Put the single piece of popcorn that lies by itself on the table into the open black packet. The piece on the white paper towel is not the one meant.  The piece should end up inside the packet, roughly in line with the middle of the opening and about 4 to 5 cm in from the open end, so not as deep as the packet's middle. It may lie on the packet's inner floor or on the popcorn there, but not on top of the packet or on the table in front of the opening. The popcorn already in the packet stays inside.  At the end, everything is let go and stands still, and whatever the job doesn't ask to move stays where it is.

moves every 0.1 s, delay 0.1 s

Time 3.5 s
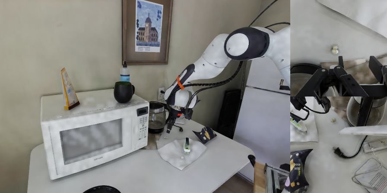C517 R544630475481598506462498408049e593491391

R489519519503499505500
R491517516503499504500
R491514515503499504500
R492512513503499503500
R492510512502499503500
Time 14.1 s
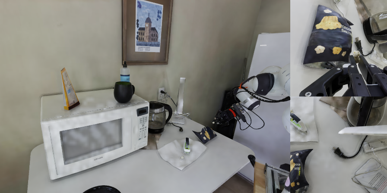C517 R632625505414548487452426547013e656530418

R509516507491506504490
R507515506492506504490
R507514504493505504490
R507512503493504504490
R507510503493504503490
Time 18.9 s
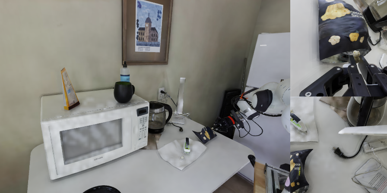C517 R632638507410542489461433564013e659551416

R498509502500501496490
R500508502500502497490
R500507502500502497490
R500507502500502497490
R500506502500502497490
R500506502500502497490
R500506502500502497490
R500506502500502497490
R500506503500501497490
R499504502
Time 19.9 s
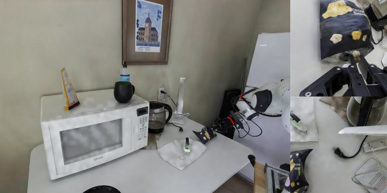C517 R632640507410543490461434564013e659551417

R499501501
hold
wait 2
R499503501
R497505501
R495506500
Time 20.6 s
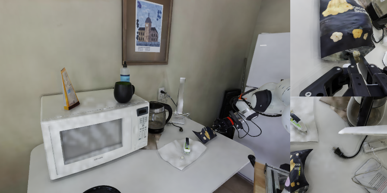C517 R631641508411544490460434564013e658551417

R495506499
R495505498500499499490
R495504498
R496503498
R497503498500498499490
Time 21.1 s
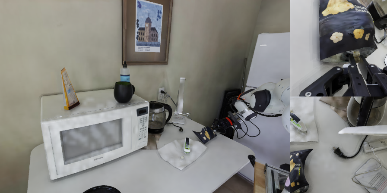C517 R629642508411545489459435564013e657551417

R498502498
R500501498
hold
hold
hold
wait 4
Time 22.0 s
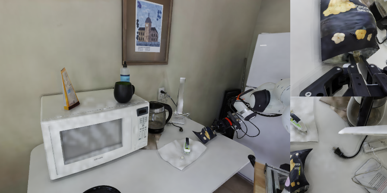C517 R629643507412546488458435564013e657551417

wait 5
R498500498
R497501498
R496500497500498501490
R496500496
R496499495501497501490
R496499495501497501490
R495498496501497501490
R494497497
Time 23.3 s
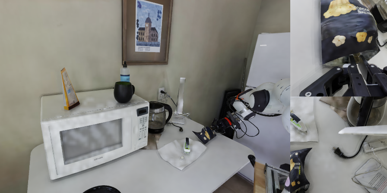C517 R628642506412546486457435562013e656551417

R493497499500498500490
R493496499
R493495499500498500490
R494495499
R495495499
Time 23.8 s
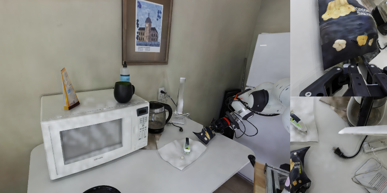C517 R625642506412546484455435561013e655551418

R496495499
R497495499
R498495499
R499495499
R500495499
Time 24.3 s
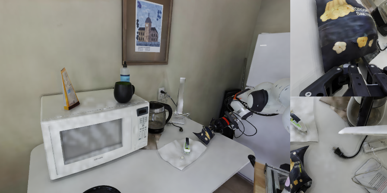C517 R624642506413546484455435561013e654551418

R500495499
R500495499
R500496499
R500496498
R499497498
R499497498
R499497498
R499497498
R499497498
R499497498
R499498498
R499498498
R499499498
hold
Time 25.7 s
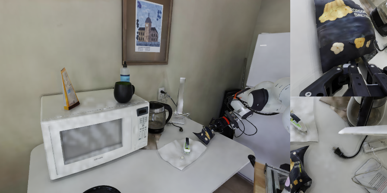C517 R624641506413546484455435561013e654550418

hold
hold
hold
hold
hold
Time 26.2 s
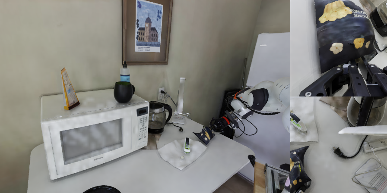C517 R624641506413546483455435562013e654549418

hold
hold
R501500499
R503500498499500501490
R504500496498500501490e503504498
R505500495497501501490
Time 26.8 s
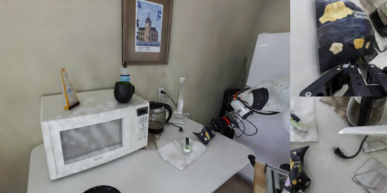C517 R624641505413545483455435561013e654549418

R506500494496501502490
R507500493495501502490
R508499494495501502490
R508500494494501501490
R507501495494502501490
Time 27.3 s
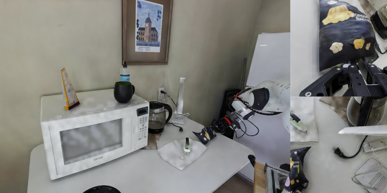C517 R625641503412544482455436562013e655549418

R506502495494502501490
R505502497495502501490
R504503498496501501490
R503503499496501500490
R503503500497501500490
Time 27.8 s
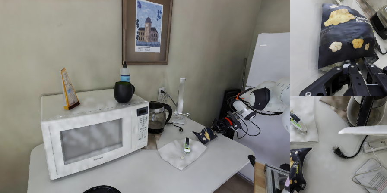C517 R627640502412543481456438565013e656549418

R503503500497501500490
R502503500497501500490
R502503500497501500490
R502503501497501500490
R502503500497501500490
R502503501497501500490
R502503501497501500490
R502503501497501500490
R503503501497501500490
R503503501497501500490
R503503501
R503503502
R503503502
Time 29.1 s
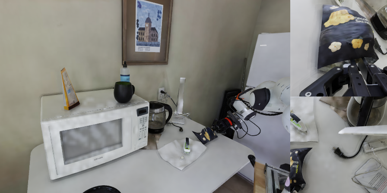C517 R626640501412542480456439566013e656549418

R503503502
R503503502
R503503502
R503503502
R503503502
R502502503
R501501503
R500500502
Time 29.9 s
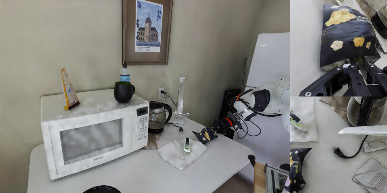C517 R627641501411542480456440567013e657551417

R500499502
R500499502
R500499502
R499499502
R497500502
R496500502
R495501501501499500490
R493501501
R492501501
R492500501502498499490
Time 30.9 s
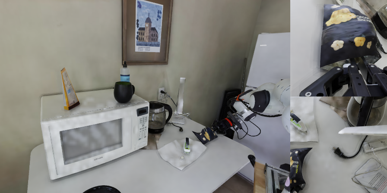C517 R627642501411542480456440567013e657551417

R492500501
R493500501
R495500501
R497500501
R498500501
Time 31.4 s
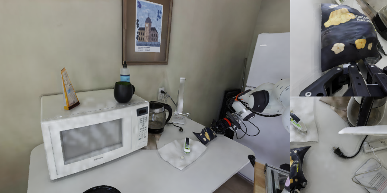C517 R625642501412542479456440566013e656551417

hold
hold
hold
hold
hold
hold
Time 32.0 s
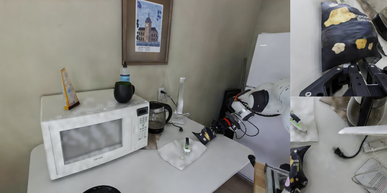C517 R624642501412542479455439565013e655551418

hold
hold
hold
hold
hold
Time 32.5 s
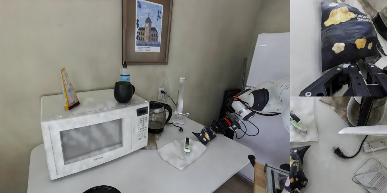C517 R625641501412543479455439565013e655550418

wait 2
R502500501
R504499501499501500490
R505499502
R506498502
R507498503498502501490
R507497503498502501490
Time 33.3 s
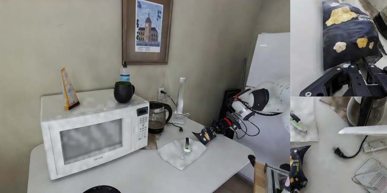C517 R625642501412544479454440565013e655549418

R508497504498503501490
R508497504498503501490
R508497504497503502490
R508497504497503502490
R506497504497502502490
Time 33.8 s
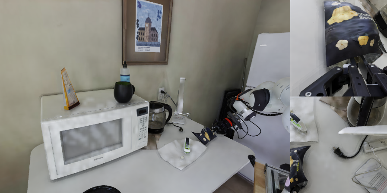C517 R628642501412544480455440566013e656549417

R503497503497502502490
R501498503497501502490
R500499502497501502490
R500499502498501502490
R500499501498501502490
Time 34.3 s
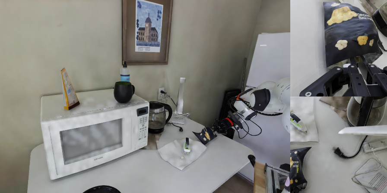C517 R629641502412544481455440566013e657549417

R500499501498501502490
R499499502
R498499502499499502490
R496498502500499501490
R494497501500498501490
R493497500501497501490
R494497500502497500490
R495496500502497500490
R496496501502497500490
R496497501502497499490
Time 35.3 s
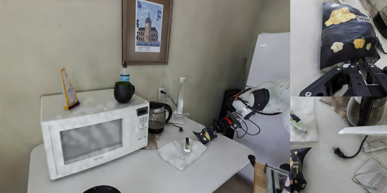C517 R626641502413545479453439564013e655549418

R496497501502497499490
R496498501502497499490
R496498502503497499490
R498499501502498499490
hold
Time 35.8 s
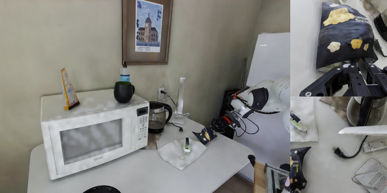C517 R625640502414546478451438561013e654548418

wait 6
R499499500
hold
R498499500
R498499499
R498499500
R498499500
R498500500500500500514
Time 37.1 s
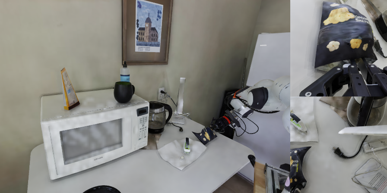C517 R625640502415547477450438560013e654547418

R498500500500500500507
R498500500500500500507
hold
hold
hold
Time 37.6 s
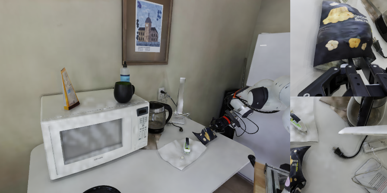C517 R624640502415547477450438560020e654547418

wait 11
R503499502
R507498502500502501500
R512496504500505501500
R516493505500508501500
R519489505500512501500
R519485505500515501500
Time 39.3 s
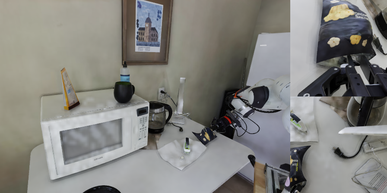C517 R627640503414548480451438562020e655545418

R520488505494516501500
R520492504488514501500
R517496504487512501500
R514499506485511501500
R512500507485510501500
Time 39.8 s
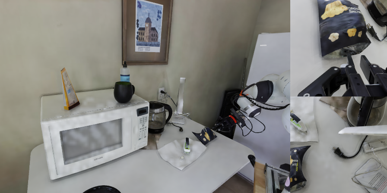C517 R635637504413549489460444573020e658539418

R510501507486509501500
R509502508487508502500
R506502506490506503500
R506502506489506503500
R507502505486507503500
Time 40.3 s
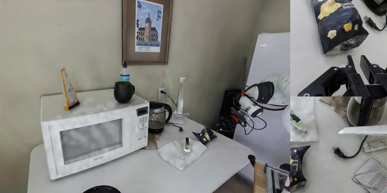C517 R639637505414550491466456583020e659540417

R508502506484508503500
R506502505488507503500
R503502504474514502500
R500501503460522501500
R498500503448528500500
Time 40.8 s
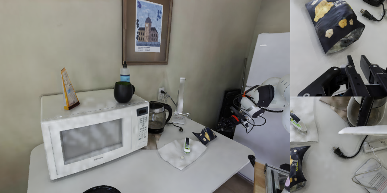C517 R642638506414549492476475594020e660544417

R497499503443531499500
R496500502440531499500
R496500502439532498500
R496501501439532498500
R495501501439532498500
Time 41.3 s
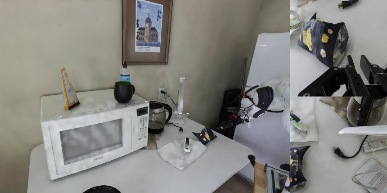C517 R642638506413549492517544588020e660545417

R495501501439532499500
R495501501439532499500
R495501501456523500500
R495501501474513501500
R495501500487505502500
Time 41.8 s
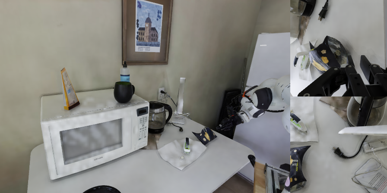C517 R642638507413550492545584531020e659545417

R495501500493502503500
R495500501496501503500
R495500501497500503500
R495500501497500503500
R495500501497500503500
